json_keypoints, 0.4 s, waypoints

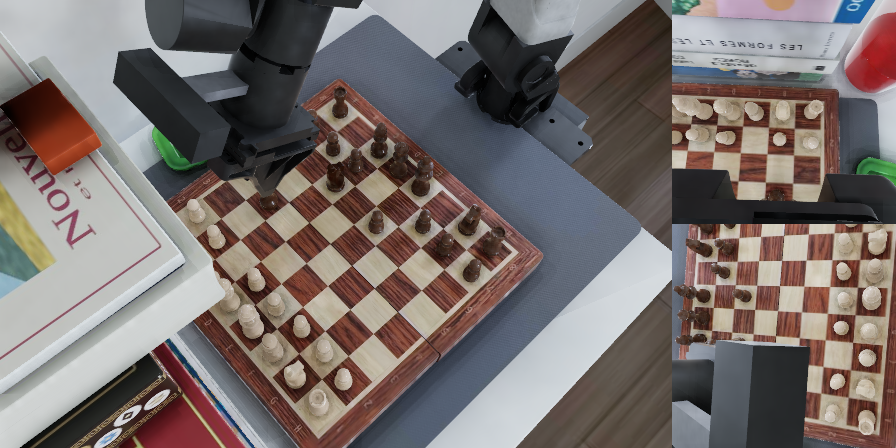R 291 -63 73, 51 1 -86, 2 -100 0, 21. Camera 438 209 573, -30 -34 -89, -75 66 -1
{"arm": {"points": [230.1, -64.7, 176.2, 290.3, -42.8, 72.6, 291.1, -84.0, 72.6]}}

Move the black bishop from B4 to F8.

{"arm": {"points": [229.9, -61.7, 164.6, 288.4, -40.5, 60.0, 288.9, -81.5, 60.0]}}
